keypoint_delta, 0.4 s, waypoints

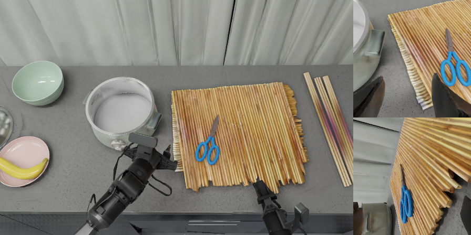R 239 914 250, -16 29 94, 29 93 -23, 94. L -71 812 356, 26 63 73, 94 0 -33, 50. Camera 1011, -2 87 49, 100 3 0

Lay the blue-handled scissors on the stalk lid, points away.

R500500500499496501501505499 L502500502498499501507498499
